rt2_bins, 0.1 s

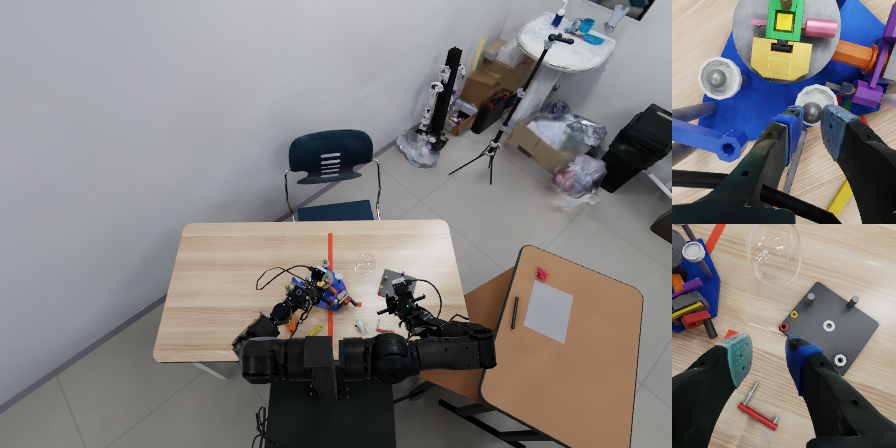R 262 -215 208, 73 25 -64, 33 -95 0, 20. L 313 42 105, 43 -25 -87, -50 -87 0, 13. Camera -172 -30 1359, 53 0 -85, -1 -100 -1

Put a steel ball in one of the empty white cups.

0 128 128 128 128 128 128 198 128 126 127 128 128 128 255
